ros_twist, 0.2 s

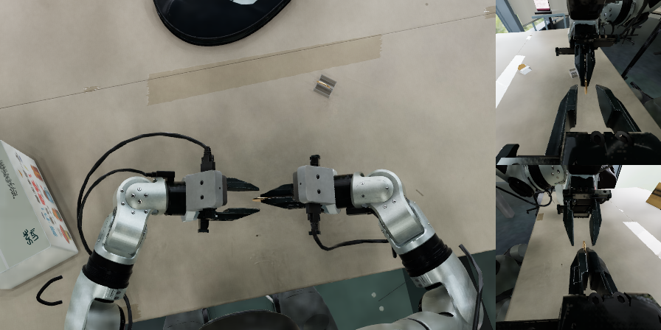R 239 -75 76, 17 92 -35, 98 -19 -1, 2. L 242 -50 81, -18 -93 -33, -98 19 1, 27. Camera 113 -14 1008, 19 -4 -98, -23 -97 0

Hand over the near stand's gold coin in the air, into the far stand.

right_twist: {linear: {x: 0.000, y: 0.000, z: 0.000}, angular: {x: 0.00, y: 0.00, z: 0.00}}
right_gripper: {position: 0.000}
left_twist: {linear: {x: 0.000, y: 0.002, z: 0.000}, angular: {x: 0.00, y: 0.00, z: 0.00}}
left_gripper: {position: 0.023}
